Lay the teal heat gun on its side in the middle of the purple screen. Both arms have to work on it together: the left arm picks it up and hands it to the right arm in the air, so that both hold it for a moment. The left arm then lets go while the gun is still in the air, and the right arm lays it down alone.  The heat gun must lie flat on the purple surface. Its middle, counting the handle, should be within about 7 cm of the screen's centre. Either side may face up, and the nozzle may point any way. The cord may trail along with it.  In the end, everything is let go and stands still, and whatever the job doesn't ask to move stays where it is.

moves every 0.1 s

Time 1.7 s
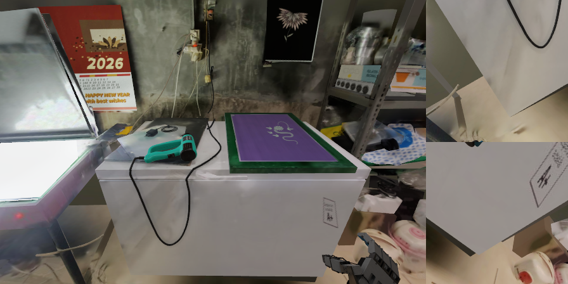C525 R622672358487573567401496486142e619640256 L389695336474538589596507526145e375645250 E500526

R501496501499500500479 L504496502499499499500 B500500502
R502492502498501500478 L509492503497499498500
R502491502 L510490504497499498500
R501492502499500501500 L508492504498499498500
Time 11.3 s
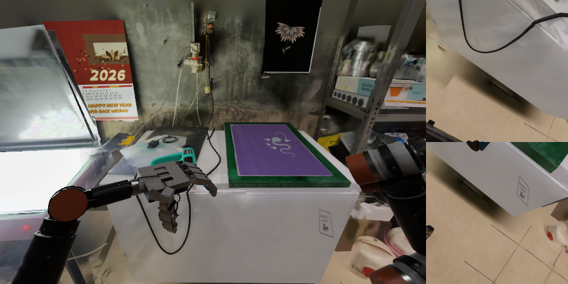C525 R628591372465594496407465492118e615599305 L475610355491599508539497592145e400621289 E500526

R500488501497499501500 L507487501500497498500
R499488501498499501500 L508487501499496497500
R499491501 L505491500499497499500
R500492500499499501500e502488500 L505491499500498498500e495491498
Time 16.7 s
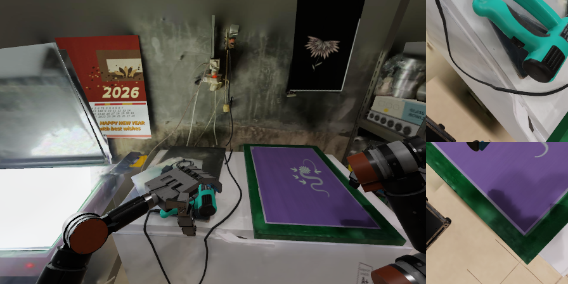C525 R628598376461591484409459491118e617598308 L485613360504600506518494598145e410627280 E500526

B520506504
B520506505
B520507505
B520507504
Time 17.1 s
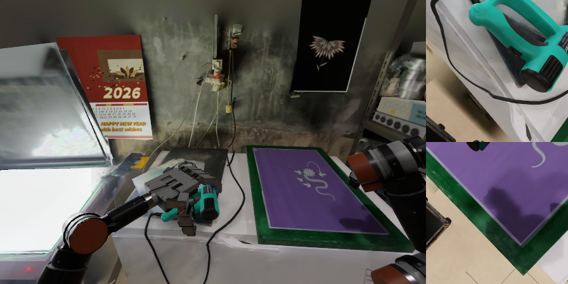C525 R629600373461591484409459491118e618600305 L486615356504600506518494598145e411628276 E500526

B521507504
B521507504
B521506504
B521506505
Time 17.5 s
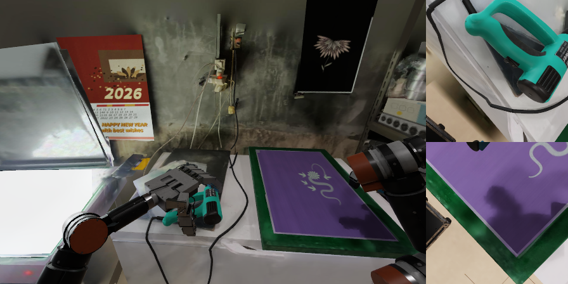C525 R631601376461591484409459490118e620601308 L488616359504600506517494598145e413629278 E500526

B520506505
B520507505
B520507505
B520507505
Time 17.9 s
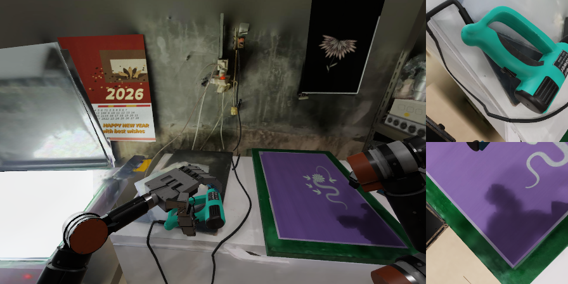C526 R628600374461591484409459490118e617601306 L485615357504600506518494598145e410629277 E500526

B521507504
B521506504
B521506504
B521506504
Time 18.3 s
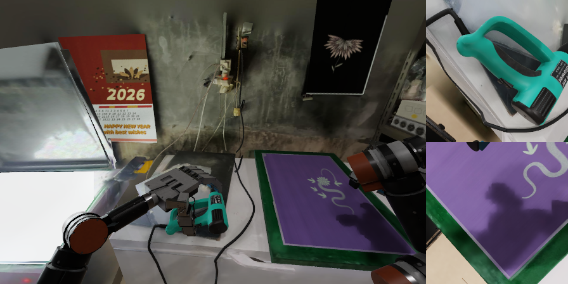C526 R632604374461591484409459491118e620604306 L488619357504600506518494598145e413632278 E500526

B520507505
B520507505
B520507504
B520506505
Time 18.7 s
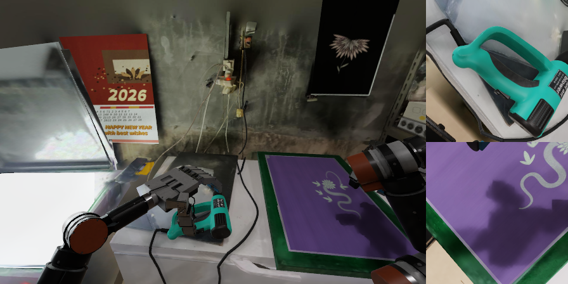C526 R631599376461591484409459490118e620600308 L488615357504600506517494598145e413628277 E500526

B521506505
B521506504
B521507504
B521507504
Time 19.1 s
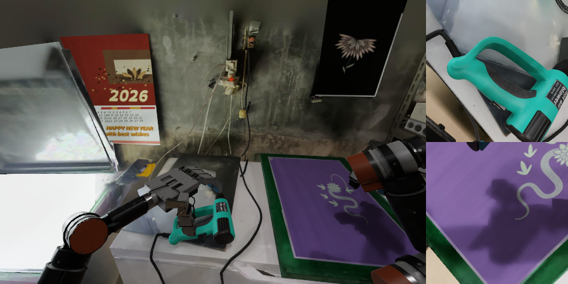C525 R624597374461591484409459491118e613598306 L481613357504600506518494598145e406626278 E500526

B520507504
B520507505
B520506505
B520506505
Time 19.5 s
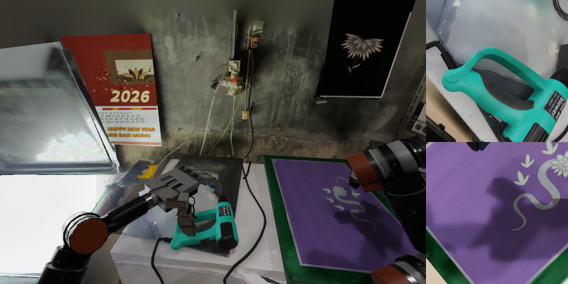C526 R630600376461591484409459490118e619601308 L487615357504600506517494598145e412629277 E500526

B516505504
B511504502
B507502501
hold
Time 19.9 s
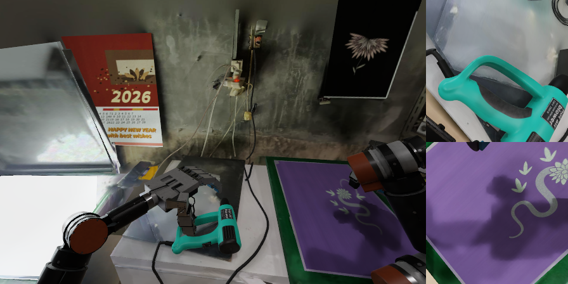C526 R628599372461591484409459490118e617599304 L485614355504600506518494598145e410628275 E499527

hold
hold
E402558
E402558
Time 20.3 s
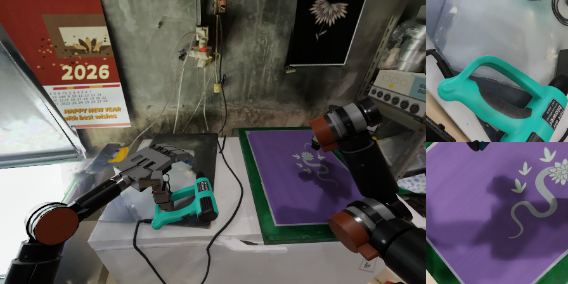C534 R608599392464591478412459476118e608599323 L470614352503600506502494600145e409627261 E489534

E449521
E489502
hold
hold
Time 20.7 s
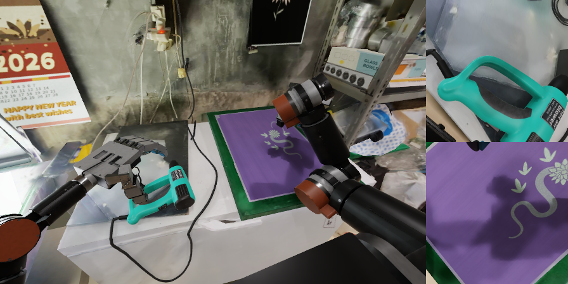C537 R578597406468591472417459462118e590598338 L449612343502600507485494599145e404626243 E480538

R495501498502501500500 L502501501500496500500
R489503496504501500500 L503503502500491500500
R488505495505501499500 L505503501500490500500
R493503496503500499500 L504502500500494499500
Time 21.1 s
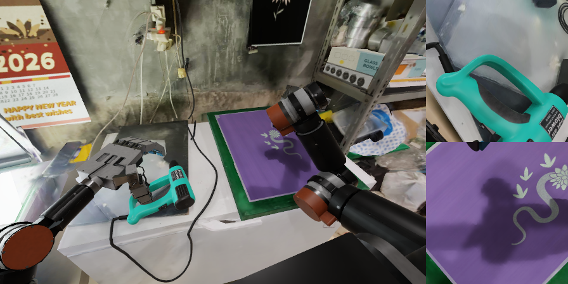C537 R575598404468592478416462461118e588601335 L449614344501600507473494596145e413626239 E480538

R492503496503500499500 L504503500500494499500
R489504496505501500500 L504506502500491500500
R488505495504501499500 L506506502500491499500
R492503496e502503498 L504503501500494500500
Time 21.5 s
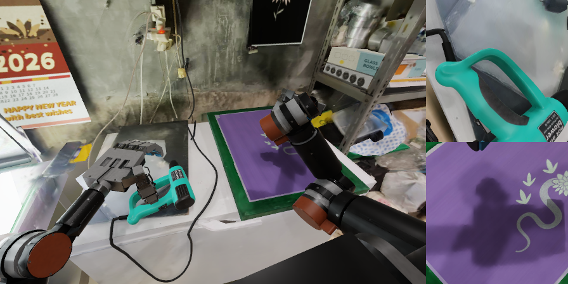C537 R570600403469594484415465460118e586605333 L451616345502600507462494592145e420626235 E480538

R494502497502500500500e505502499 L502506500
R495502498503500500500 L501511501500498500500
R494503497503500499500 L501514501
R493503497503501499500 L502514501500498500500
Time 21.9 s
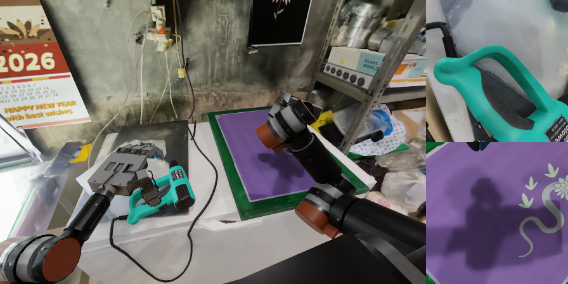C537 R568601402469594489415467459118e587606332 L452621345501600508459494591145e420627233 E480538

R493503497502501500500 L501514501
R495502497502500500500 L501510500500499500500
R495502497 L500509500
R495502497502500500500 L501510501
